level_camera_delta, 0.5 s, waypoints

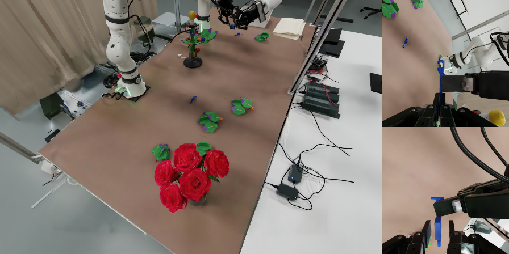R 254 518 1195, 45 86 -23, 89 -42 15, 31. L 264 535 1220, -86 34 -39, -45 -87 23, 3. Camera 866, -2 80 60, 100 3 0

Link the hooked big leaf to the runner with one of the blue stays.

R499501499500500500469 L500500500500500500497
